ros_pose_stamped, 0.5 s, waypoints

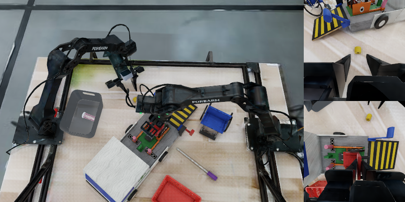R 25 -12 124, 10 16 -98, 80 -60 -2, 7. L 193 114 40, -60 -39 -70, -55 84 1, 37. Camera -309 -5 1013, 42 2 -91, 3 -100 -1
right_pose: {position: {x: 0.0255, y: -0.0122, z: 0.1236}, orientation: {x: -0.891, y: -0.444, z: -0.079, w: 0.048}}
right_gripper: {position: 0.0070}
left_pose: {position: {x: 0.1930, y: 0.1135, z: 0.0405}, orientation: {x: 0.265, y: -0.884, z: 0.108, w: 0.370}}
left_gripper: {position: 0.0375}

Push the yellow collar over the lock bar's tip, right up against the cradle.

right_pose: {position: {x: 0.0141, y: -0.0051, z: 0.1206}, orientation: {x: -0.892, y: -0.444, z: -0.077, w: 0.046}}
right_gripper: {position: 0.0039}
left_pose: {position: {x: 0.1907, y: 0.1133, z: 0.0417}, orientation: {x: 0.269, y: -0.883, z: 0.103, w: 0.371}}
left_gripper: {position: 0.0384}
